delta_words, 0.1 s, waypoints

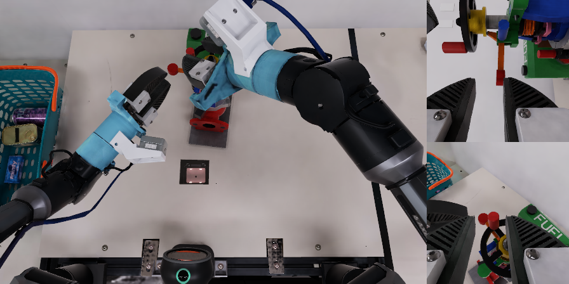R -24 424 276, -61 57 56, 67 0 74, 31. L -103 509 273, 60 3 80, -2 100 -2, 29. Camera 709, -1 96 28, 100 1 0

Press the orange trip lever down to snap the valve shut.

R right 56 up 7 near 27 tipnear 7 cw 8 tipleft 5 open 1 L left 1 up 22 away 2 tipnear 5 tipleft 4 open 1
